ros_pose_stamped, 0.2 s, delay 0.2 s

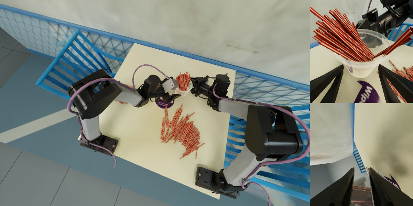R 463 -69 101, 48 80 -36, -39 -17 -90, 32. L 386 -10 101, 53 -77 -34, -82 -57 1, 74. Camera 40 12 699, 36 11 -93, 29 -96 0
right_pose: {position: {x: 0.4629, y: -0.0692, z: 0.1010}, orientation: {x: -0.761, y: 0.318, z: -0.082, w: 0.559}}
right_gripper: {position: 0.0322}
left_pose: {position: {x: 0.3856, y: -0.0103, z: 0.1006}, orientation: {x: 0.727, y: -0.376, z: 0.507, w: 0.270}}
left_gripper: {position: 0.0741}

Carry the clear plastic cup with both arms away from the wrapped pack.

right_pose: {position: {x: 0.4686, y: -0.1191, z: 0.0872}, orientation: {x: -0.771, y: 0.303, z: -0.052, w: 0.557}}
right_gripper: {position: 0.0318}
left_pose: {position: {x: 0.4057, y: -0.0620, z: 0.0956}, orientation: {x: 0.734, y: -0.368, z: 0.506, w: 0.264}}
left_gripper: {position: 0.0745}
